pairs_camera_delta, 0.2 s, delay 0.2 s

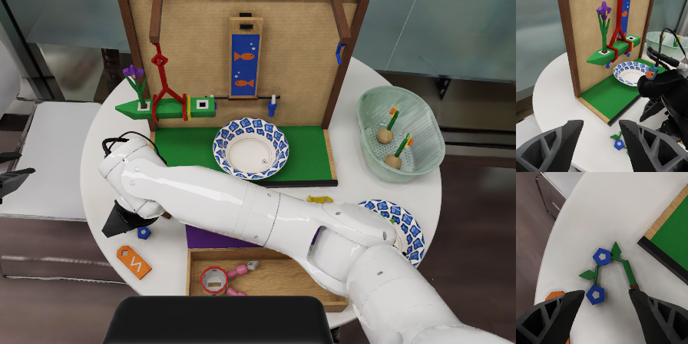R -234 75 829, -29 18 94, 71 -61 34, 37. L -372 -12 664, 55 -29 79, 76 57 -31, 30. Camera 847, 6 -53 -84

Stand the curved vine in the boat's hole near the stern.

R: position x=+3 y=+22 z=+5 rotation rx=-4.3 ry=-0.3 rz=-0.5 grip=+1 | L: position x=+0 y=+0 z=+0 grip=+1
